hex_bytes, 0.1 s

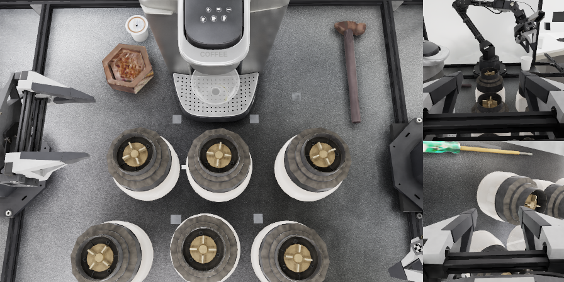R 275 590 -29, -48 82 -31, -84 -54 -12, 51. L -181 477 155, 99 -12 -2, -2 0 -100, 71. Camera 805, -2 96 27, 100 2 0

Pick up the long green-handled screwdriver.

85D7C38498457E96974BF800800800800800800000
